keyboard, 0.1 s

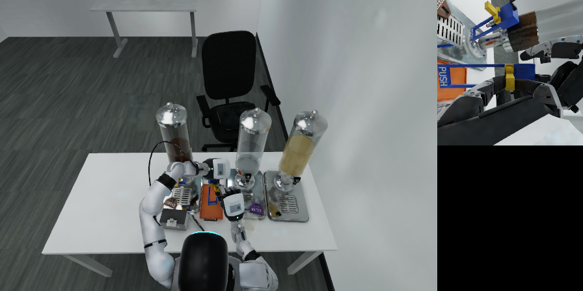R -4 860 482, -54 26 80, 7 -93 35, 11, tips 11 118 166, 7 150 173, -1 112 104, -22 117 102, -41 127 102. L -16 844 536, -22 95 22, 96 17 22, 61, tips 13 97 166, 19 180 178, 17 112 102, 38 117 97, 57 126 94. Camera 1108, 0 76 65, 100 0 0

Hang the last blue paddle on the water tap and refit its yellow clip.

R> x11 L> z3
